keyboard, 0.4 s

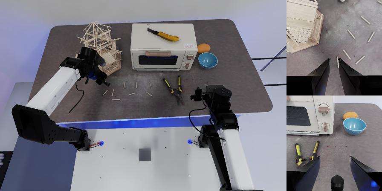R 299 699 414, -2 48 88, 100 0 2, 55. L -214 690 479, 18 89 42, 74 16 -65, 17. Camera 847, -1 88 47, 100 1 0

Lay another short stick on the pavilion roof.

L> d98 f60 s18 k8 e20
